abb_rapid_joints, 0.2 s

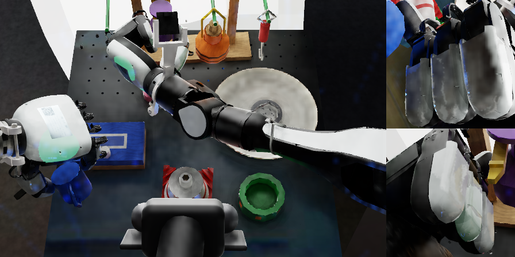R joints -24 -105 92 -150 -17 -11, 617 64 126, 89 -29 -34, -31 -95 -1, 43, tips 21 102 77, 25 36 85, 22 75 6, 41 72 -3, 58 70 -12. L joints 1 -21 41 134 -41 -54, 320 198 143, -32 -21 -93, 60 -80 -2, 44, tips 27 -106 79, 29 -39 86, 13 -78 8, 31 -76 -3, 47 -74 -13. Camera 3 0 859, 48 1 -87, 0 -100 -1
T_ROB_R: MoveAbsJ [-24.2,-105.1,91.8,-149.6,-17.1,-11.3], vmax, fine, tool0;
T_ROB_R: g_MoveTo 42.6;
T_ROB_R: Set_thumb [20.6,101.9,77.2];
T_ROB_R: Set_index [25.0,36.1,85.1];
T_ROB_R: Set_middle [22.0,75.0,6.2];
T_ROB_R: Set_ring [40.8,71.8,-3.4];
T_ROB_R: Set_little [58.3,70.2,-12.3];
T_ROB_L: MoveAbsJ [0.9,-21.5,41.3,134.0,-41.1,-54.4], vmax, fine, tool0;
T_ROB_L: g_MoveTo 44.3;
T_ROB_L: Set_thumb [26.5,-105.7,78.8];
T_ROB_L: Set_index [29.3,-39.1,86.3];
T_ROB_L: Set_middle [13.2,-78.3,7.6];
T_ROB_L: Set_ring [31.4,-75.9,-3.4];
T_ROB_L: Set_little [46.8,-74.3,-13.4];

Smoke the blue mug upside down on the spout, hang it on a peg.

T_ROB_R: MoveAbsJ [-24.8,-105.6,92.1,-150.0,-17.3,-11.1], vmax, fine, tool0;
T_ROB_R: g_MoveTo 31.2;
T_ROB_R: Set_thumb [20.6,102.2,77.2];
T_ROB_R: Set_index [25.0,36.0,85.1];
T_ROB_R: Set_middle [22.1,75.0,6.3];
T_ROB_L: g_MoveTo 30.8;
T_ROB_L: Set_thumb [26.5,-106.0,78.8];
T_ROB_L: Set_index [29.2,-38.7,86.4];
T_ROB_L: Set_middle [13.3,-78.3,7.7];
T_ROB_L: Set_little [46.8,-74.3,-13.5];
